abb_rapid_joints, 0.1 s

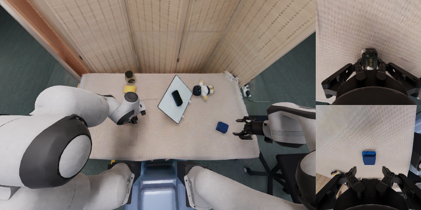R joints -30 3 -19 -147 38 130 -9, 315 -486 112, 22 45 -87, -90 43 0, 85. L joints 6 12 -11 -153 32 156 -16, 369 215 22, -9 19 -98, -90 -43 0, 46. Camera 149 7 854, 38 2 -93, 4 -100 -1
T_ROB_R: MoveAbsJ [-30.3,3.1,-18.7,-146.8,38.1,129.8,-8.5], vmax, fine, tool0;
T_ROB_R: g_MoveTo 84.7;
T_ROB_L: MoveAbsJ [5.8,12.3,-11.2,-153.4,32.0,155.9,-16.4], vmax, fine, tool0;
T_ROB_L: g_MoveTo 46.0;

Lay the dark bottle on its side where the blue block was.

T_ROB_L: MoveAbsJ [6.6,8.5,-13.1,-154.7,27.7,153.8,-14.0], vmax, fine, tool0;
T_ROB_L: g_MoveTo 6.1;
